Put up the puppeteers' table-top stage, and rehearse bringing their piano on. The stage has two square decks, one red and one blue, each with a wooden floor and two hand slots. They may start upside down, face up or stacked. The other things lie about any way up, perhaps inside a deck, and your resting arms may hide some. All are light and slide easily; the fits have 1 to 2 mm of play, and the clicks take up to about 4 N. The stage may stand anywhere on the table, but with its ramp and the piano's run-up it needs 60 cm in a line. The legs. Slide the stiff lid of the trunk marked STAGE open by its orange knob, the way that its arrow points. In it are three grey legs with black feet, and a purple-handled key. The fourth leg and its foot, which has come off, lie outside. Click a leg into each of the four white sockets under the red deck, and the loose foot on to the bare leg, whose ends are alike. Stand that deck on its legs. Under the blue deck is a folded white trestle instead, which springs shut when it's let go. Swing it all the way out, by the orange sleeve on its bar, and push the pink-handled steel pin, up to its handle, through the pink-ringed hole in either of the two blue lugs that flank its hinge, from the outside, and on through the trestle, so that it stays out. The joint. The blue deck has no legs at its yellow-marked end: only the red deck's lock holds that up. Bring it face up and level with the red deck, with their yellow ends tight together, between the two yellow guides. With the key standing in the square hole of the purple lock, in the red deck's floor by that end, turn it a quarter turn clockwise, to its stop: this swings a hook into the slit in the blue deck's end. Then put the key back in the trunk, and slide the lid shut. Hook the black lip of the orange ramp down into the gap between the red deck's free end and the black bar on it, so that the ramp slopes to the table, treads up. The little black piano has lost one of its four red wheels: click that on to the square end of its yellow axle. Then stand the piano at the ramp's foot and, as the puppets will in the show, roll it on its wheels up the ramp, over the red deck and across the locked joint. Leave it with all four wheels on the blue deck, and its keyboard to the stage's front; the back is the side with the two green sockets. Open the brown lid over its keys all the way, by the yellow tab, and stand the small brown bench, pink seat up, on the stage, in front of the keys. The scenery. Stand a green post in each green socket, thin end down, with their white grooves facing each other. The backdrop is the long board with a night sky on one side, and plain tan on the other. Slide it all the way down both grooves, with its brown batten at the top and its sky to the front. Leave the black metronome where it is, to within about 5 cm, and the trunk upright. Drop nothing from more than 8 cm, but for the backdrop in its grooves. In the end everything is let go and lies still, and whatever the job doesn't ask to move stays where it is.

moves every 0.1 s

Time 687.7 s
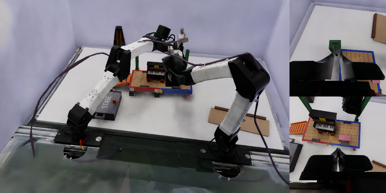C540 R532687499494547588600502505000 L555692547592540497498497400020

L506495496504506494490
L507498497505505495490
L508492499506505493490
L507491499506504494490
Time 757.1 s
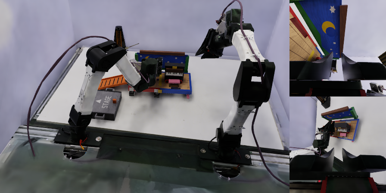C540 R560651498451559564581559507028 L518682536511505599503400504029

L494480495503498496500
L495481498503498496500
L495482498503498496500
L496482498503498496500
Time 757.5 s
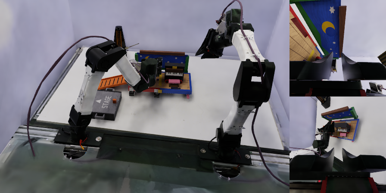C540 R560651498451559564581559507028 L517681535510504599503400504029

L496482498503498496500
L497483499503499496500
L497488499502499497500
L499496500
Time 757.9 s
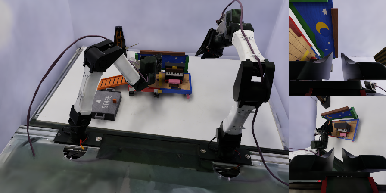C540 R560651498451559564581559507028 L517676535509501600499400501029

L499502500
L500504500
L501504500
L501503500
L501503501
L501503501
L501503500
L501503500
L501503500
L501503500
R502501499498503495522 L500503501497503506521
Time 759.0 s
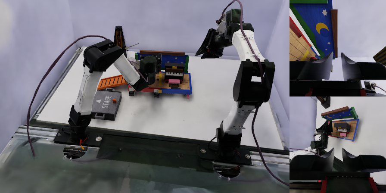C540 R560651498451559564581559507031 L516676535509501600499400501032

R505503498496506490522 L500503501494505511521
R518507491495509486515 L496503500492507515515
R530510485494511483500 L494498498492508518500
R536513482494511483500 L491496499493507517500
